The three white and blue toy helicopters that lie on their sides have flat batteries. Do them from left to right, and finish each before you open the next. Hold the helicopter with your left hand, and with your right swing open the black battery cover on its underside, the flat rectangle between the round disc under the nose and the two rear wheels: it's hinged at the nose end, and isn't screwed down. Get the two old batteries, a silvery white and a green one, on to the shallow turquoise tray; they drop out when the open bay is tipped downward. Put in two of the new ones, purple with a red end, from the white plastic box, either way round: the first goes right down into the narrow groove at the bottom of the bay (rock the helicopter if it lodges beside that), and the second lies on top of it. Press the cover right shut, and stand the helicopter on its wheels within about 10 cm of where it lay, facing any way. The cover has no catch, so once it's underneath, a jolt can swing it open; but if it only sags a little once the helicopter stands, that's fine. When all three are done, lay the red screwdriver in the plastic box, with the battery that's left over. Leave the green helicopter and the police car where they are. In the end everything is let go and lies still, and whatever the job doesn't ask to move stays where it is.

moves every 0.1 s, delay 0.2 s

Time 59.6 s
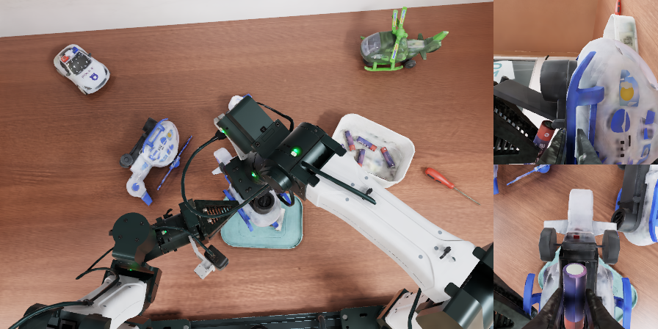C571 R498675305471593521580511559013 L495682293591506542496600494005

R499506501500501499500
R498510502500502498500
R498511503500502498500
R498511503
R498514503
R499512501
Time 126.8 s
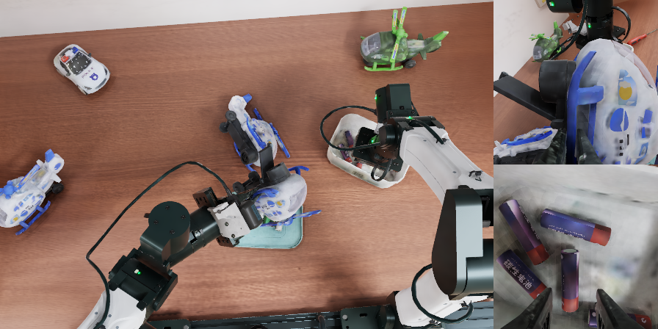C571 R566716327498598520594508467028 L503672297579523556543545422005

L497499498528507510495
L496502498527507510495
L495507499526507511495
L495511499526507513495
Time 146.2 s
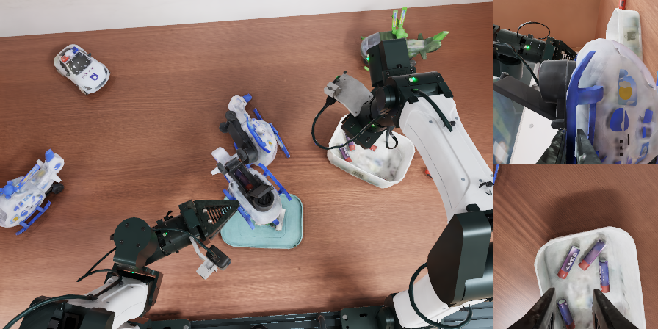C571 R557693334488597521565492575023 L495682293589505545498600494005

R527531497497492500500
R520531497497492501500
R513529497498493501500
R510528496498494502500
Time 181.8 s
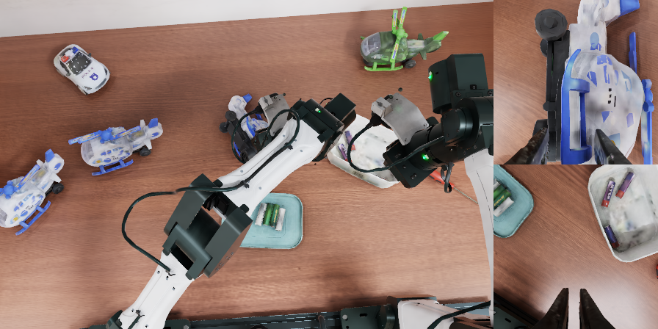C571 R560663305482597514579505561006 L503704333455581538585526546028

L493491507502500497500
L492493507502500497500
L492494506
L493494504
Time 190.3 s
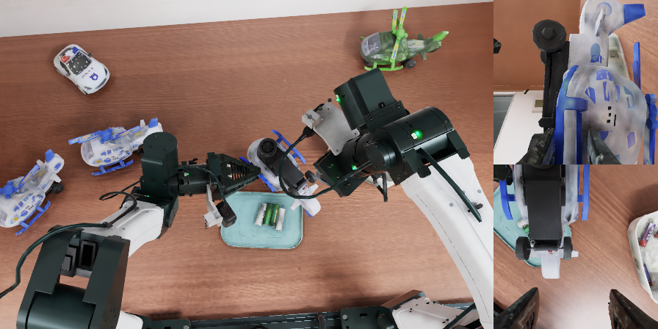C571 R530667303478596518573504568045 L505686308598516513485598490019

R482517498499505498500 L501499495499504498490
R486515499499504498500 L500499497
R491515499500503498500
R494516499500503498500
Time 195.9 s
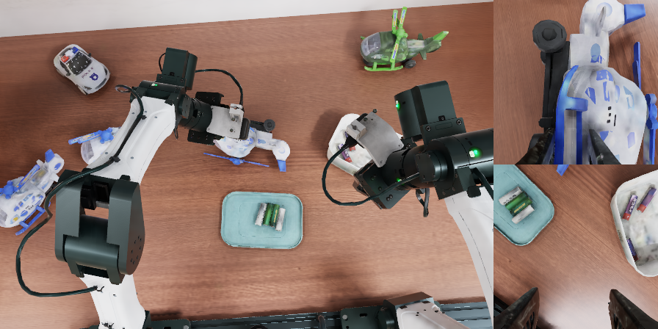C571 R550665299479596519576503565045 L492701340559579515482531407019

L504511493497500499490
L503512491496500499490
L503512488494500499490
L503512488494500499490
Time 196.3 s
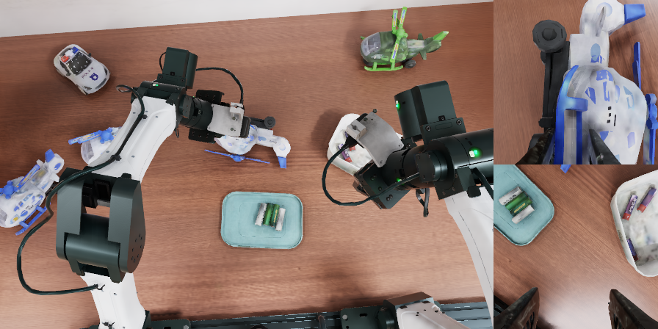C571 R550665299479596519576503565045 L492702342559579516482532407019

L503510488495500499490
L503510488495500499490
L503509488495501499490
L502506491496501499490
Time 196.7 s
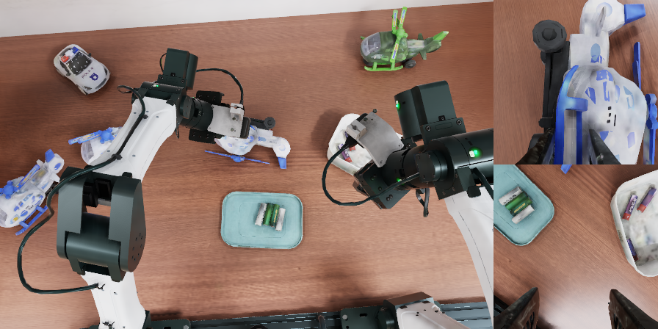C571 R550665299479596519576503565045 L492703341559579515483531407019

L502503494
L502503494
L501503495
L501502496
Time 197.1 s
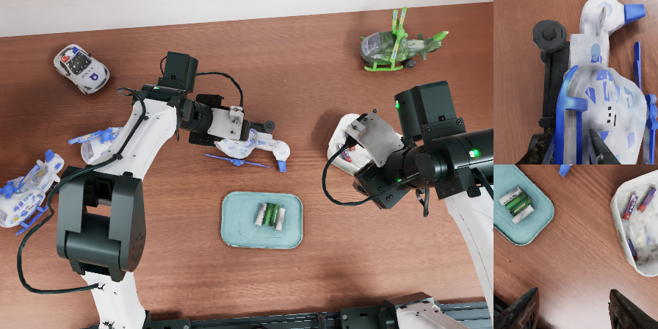C571 R550665299479596519576503565045 L492704340560579514483530406019

L500502497
L500502499
L500502499
hold
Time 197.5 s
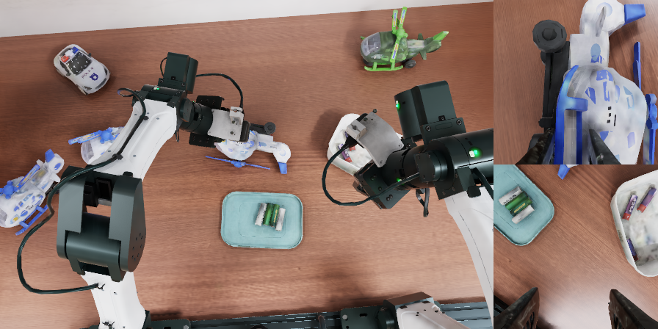C571 R550665299479596519576503565045 L492704339560579513483529406019

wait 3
L500501500500500500514
L500501500500500500510
L500502499500500501508
L498502500
L498501501
L498501501
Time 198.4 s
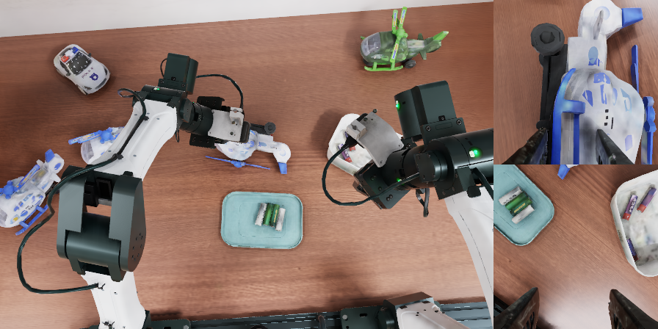C571 R550665299479596519576503565045 L492704339561578512483528406029

L494493500501499503500
L489486499502498504500
L489479499506497508500
L491472500510495513500
L492468501514493517500
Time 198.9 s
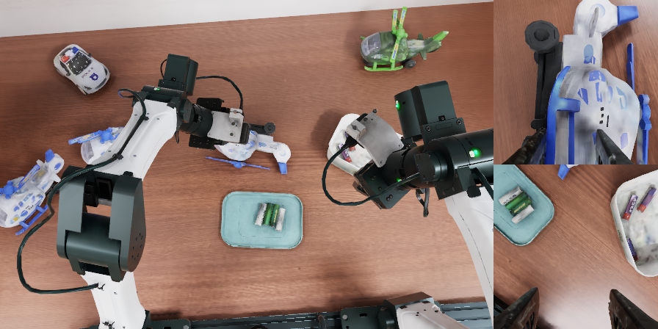C571 R550665299479596519576503565045 L491704337557581512483527405029

L496466501516492520500
L497473503515491520500
L496479506515490519500
L494488509512492513500
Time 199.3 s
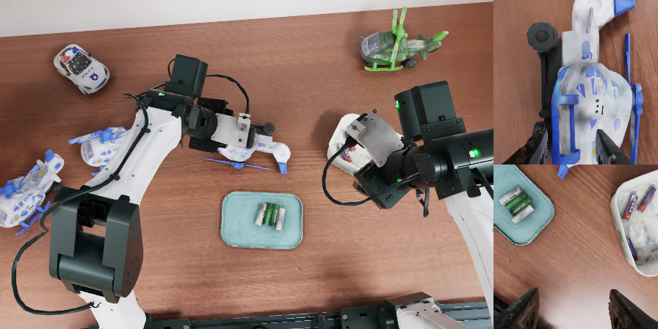C571 R550665299479596519576503565045 L492698335543587522480533408029

L494492510509493508500
L494492511507495504500
L498493510506496502500
L501495509505498501500
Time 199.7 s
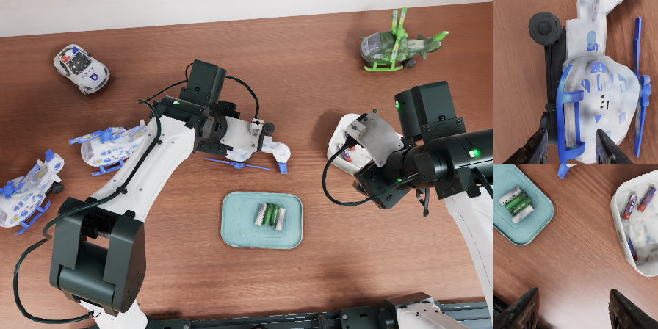C571 R550665299479596519576503565045 L491699337532590529481536409029

L502497508504498501500
L501498506503498501500
L500498506503498501500
L500498505503499501500
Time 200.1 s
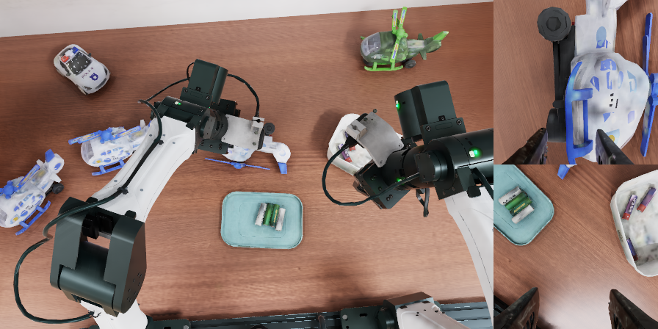C571 R550665299479596519576503565045 L491698338532590531482538409029

L500497505503499501500
L500498504503499501500
L500498504503499501500
L499498503
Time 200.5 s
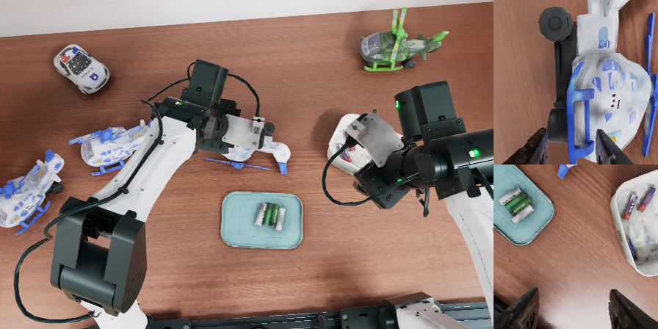C571 R550665299479596519576503565045 L491698338531589532482539410029

L499497502
L499497502
L500497502
L500497501
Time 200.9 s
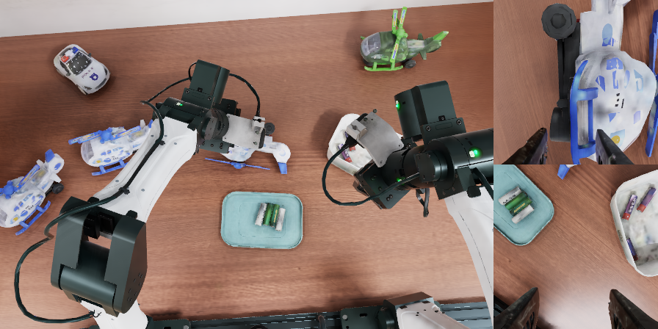C571 R550665299479596519576503565045 L491698339530589533482540410029

L500498501
L500498501
L500498500
L500498500
L500498500
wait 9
L502502502
L503505503
L503506503
L503509502500499500500
L504513502
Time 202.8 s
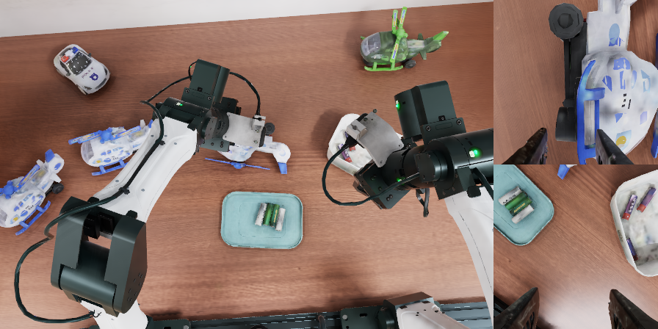C571 R550665299479596519576503565045 L491698340531588535483542411029

L503515500
L503518500497499500500
L503520500497499501500
L503523500497499501500
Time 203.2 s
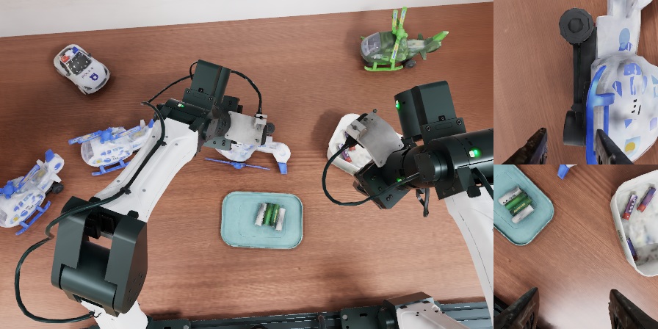C571 R550665299479596519576503565045 L492698341532587538484544412029

L502522498496499501500
L501520497496499502500
L500517498496499502500
L500516498496500502500
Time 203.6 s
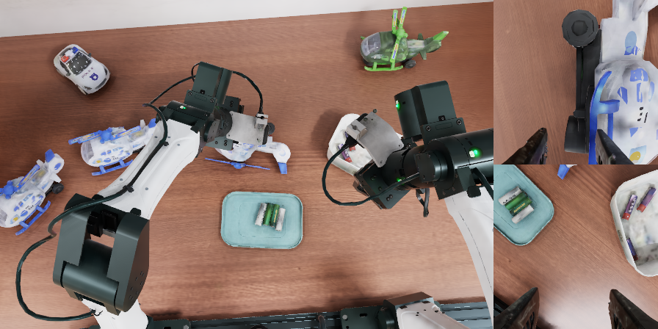C571 R550665299479596519576503565045 L493699342532586539485545412029

L500516498496500502500
L500516498496500502500
L500513499497500501500
L500506499
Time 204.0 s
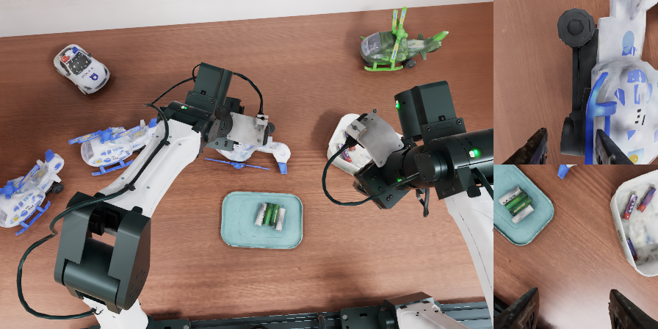C571 R550665299479596519576503565045 L493702342531588536485542411029

hold
hold
hold
L500501500500500500470
L500501500500500500470
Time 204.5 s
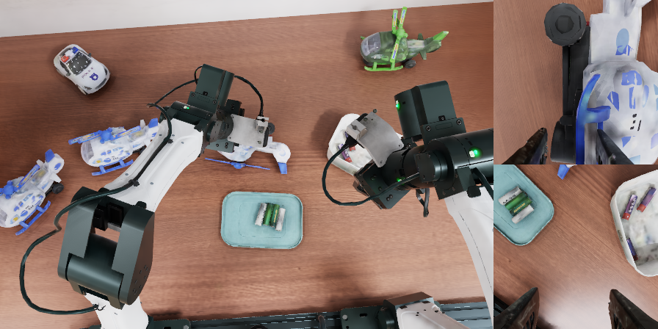C571 R550665299479596519576503565045 L493703341531588536485542411029

L500501500500500500491
L500500500500500500495
L500500500500500500495
L500501500500500500495
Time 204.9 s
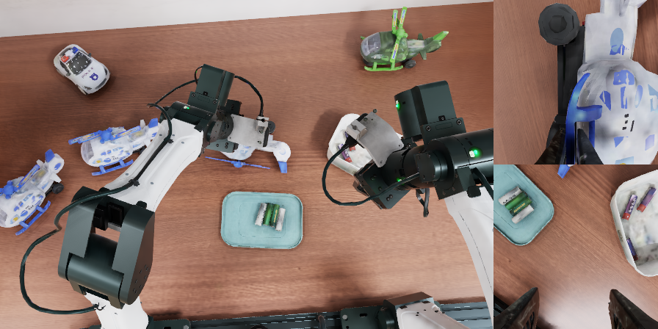C571 R550665299479596519576503565045 L493703341531588536485542410006

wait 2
L500490499501501499495
L501480498502502499495
L502474496506504496495
L503468496511507493495
L505468491515511490495
L508466491519514487495
L508465491521515486495
L506465490522516486495
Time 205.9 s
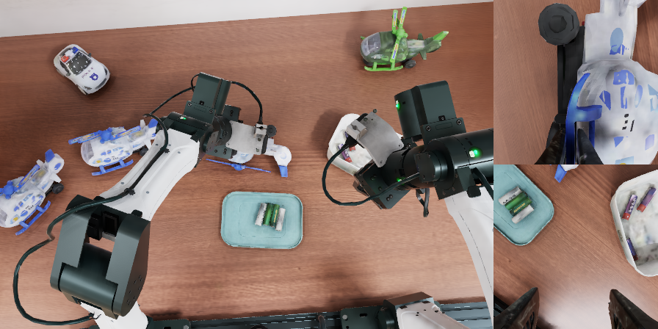C571 R550665299479596519576503565045 L494702338538583541482550415006

L506467489522516486495
L507469488522517486495
L508471487522517486495
L508471485522517486495
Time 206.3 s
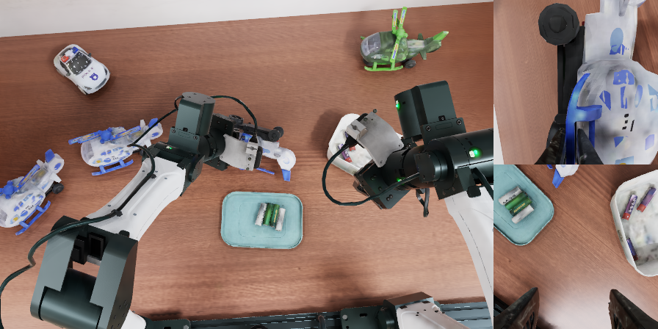C571 R550665299479596519576503565045 L496700335555566551480570431006

L507472484521517486495
L507471483521517486495
R486501506 L506471484520516487495
R472503511500501500500 L506473485518515489495
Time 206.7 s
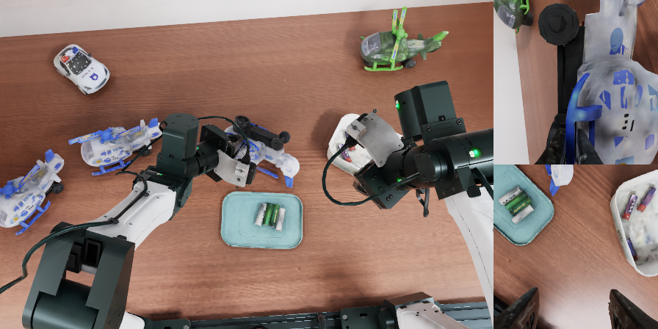C571 R550665300480596519576503565045 L497698331569548554483584448006

R461503515500503500500 L505475486516514491495
R469502512500504501500 L504479490512511493495
R469501512500506501500 L503482490512511493495
R466501513500505501500 L502484490513511493495
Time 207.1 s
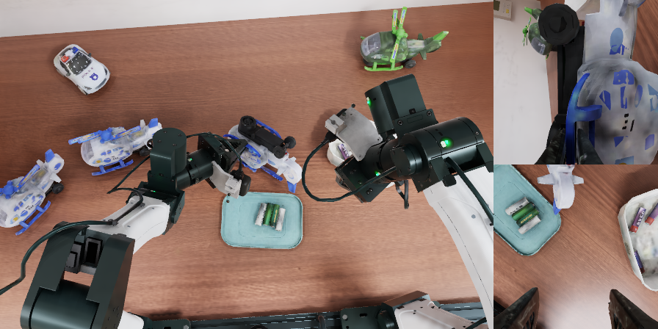C571 R540667303479596517575504566045 L498694327578535552485591460006

R458502515501505501500 L501485488513511493495
R468502511500505501500 L501488489510509495495
R471503510501505501500 L501486489510510495495
R471503511501505501500 L501485490512509494495
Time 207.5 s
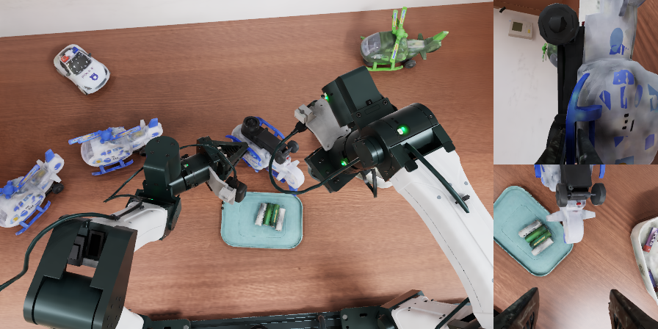C571 R528669307479596517577506563045 L499692324584524549489595472006

R470505510501504501500 L500485490512509494495
R474505509501504500500 L500489490509508495495
R482502506501503500500 L499490492505506496495
R486503505 L499489493506506496495
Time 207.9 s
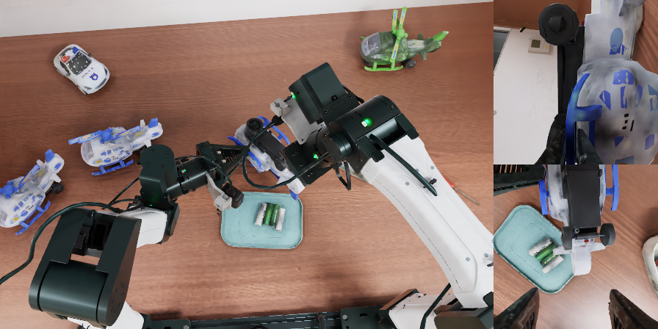C571 R521671310480596517579506561045 L499690322588515546492598483006

R489506504 L498488493507506496495
R490508503 L498489493507506497495
R491510501 L498491493506505497495
R493513499 L498490494506505497495
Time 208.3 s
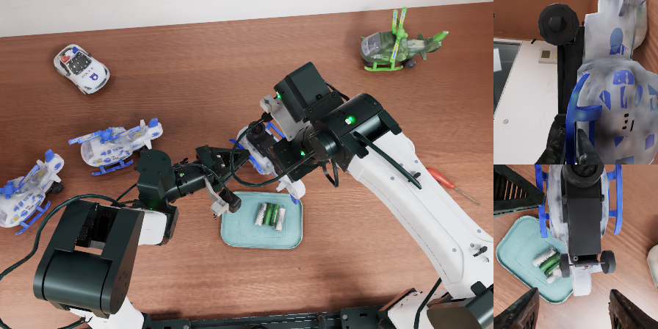C571 R518671312479596519580506559045 L500689320590510542495599488006

R493515498 L498490495505504497495
R494516497 L497490495505504497495
R495516496 L497491496505503498495
R497514496 L497493498503502498495
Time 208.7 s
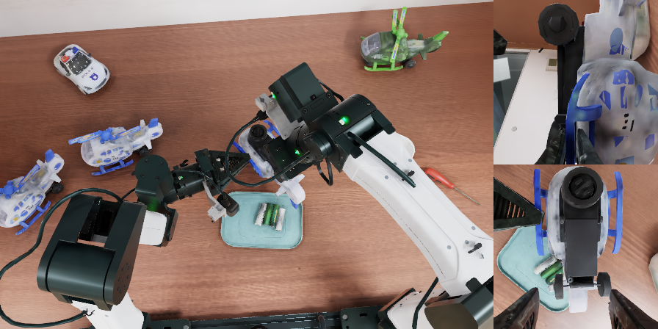C571 R516673313478595520580506559045 L500688317592505538497600494006

R498511496 L497493500502501499495
R499510496 L497492501
R499510496 L497492502
R499509496 L497492502
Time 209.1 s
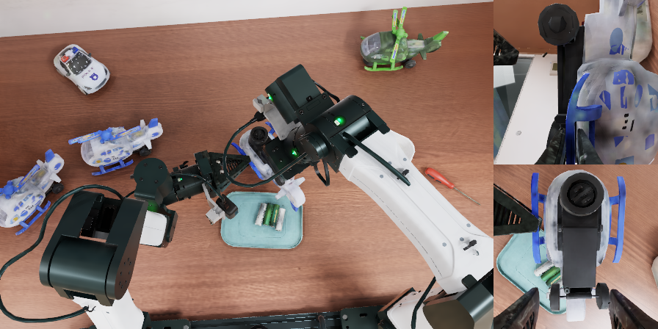C571 R515674313479596520580506559045 L500688317593504537498600495006

R499507496 L497492502
R499504498 L498492502
R500502499 L499492501
L500492501503501499495
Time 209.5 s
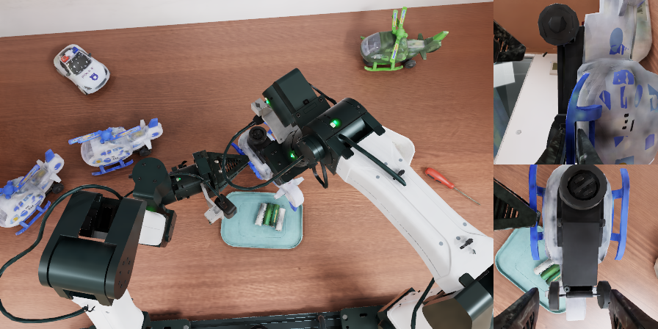C571 R515676312480596519580505560045 L499688317593504537498600494006

L501494501
L500496502
L500497502
L500497503
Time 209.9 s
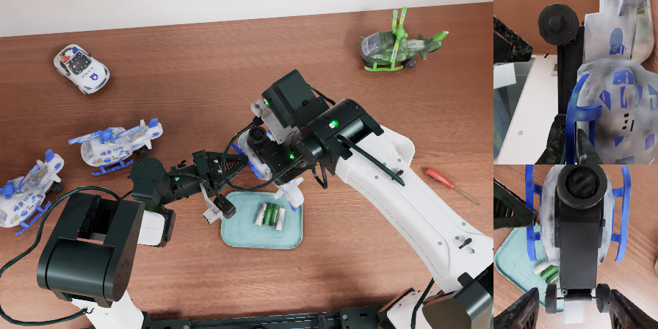C571 R515676312480596519580505560045 L499687316593503536499600495006

L501498503
L500499502
hold
hold
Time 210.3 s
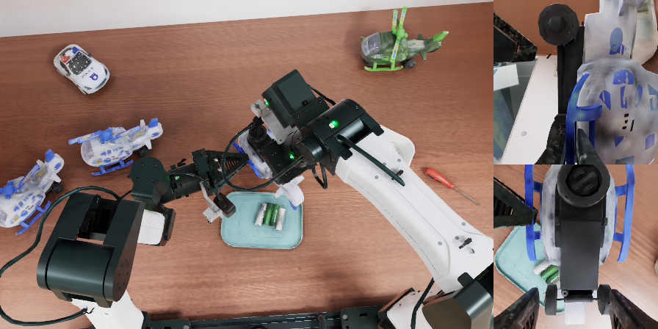C571 R515676312480596519580505560045 L499685317593502536499600497006

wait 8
R499508502499501502500
R499515505497501504500
R500518505495501504500
R499518504494501504500
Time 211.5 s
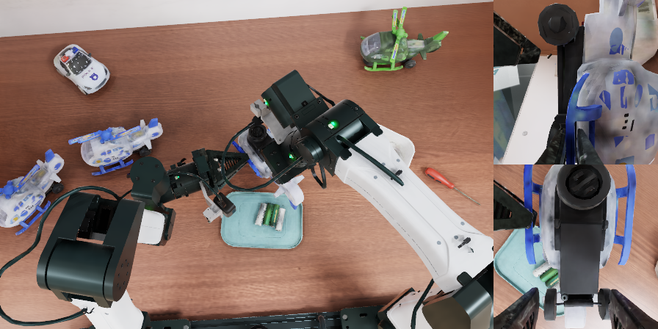C571 R514678313479596519580506559045 L499686317593502536499600497006

R499515503495500504500
R498511501496500503500
R499506501498500502500
R500503501
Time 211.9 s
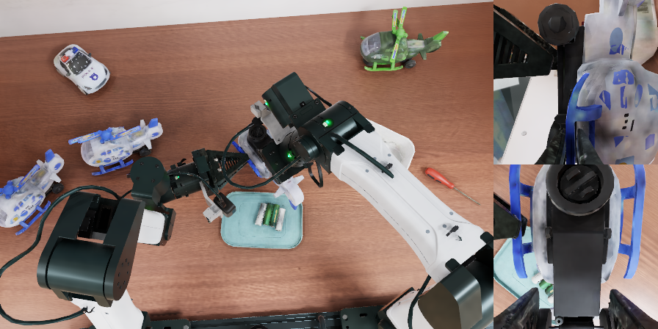C571 R514683314477596516581509558045 L499686317593502536499600497006

R501502500498500502495
R501501500498500502495
R500501501498500502495
R500500501499500501495
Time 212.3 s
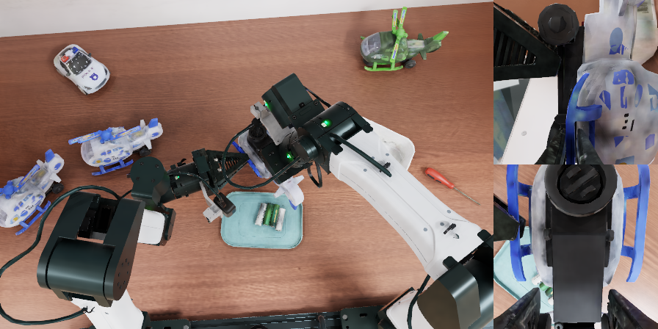C571 R514683314477596516581510558041 L499686317593502536499600497006

R500500501499500501495
R500499501500500501495
R500499501500499500495
R500499500500499500495
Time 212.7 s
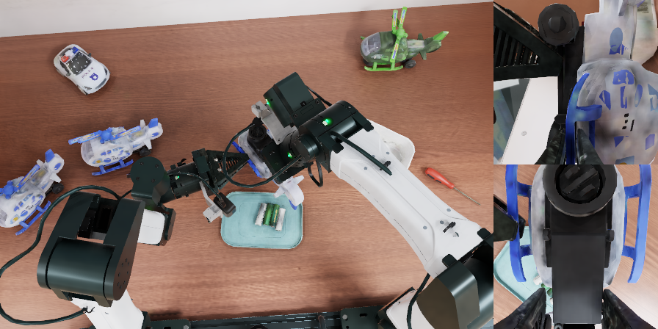C571 R514684314476596515581511558034 L499686317593502536499600497006

R499499500500499500495
R499499500500499500495
R499499500500499500495
R499498500500499500508
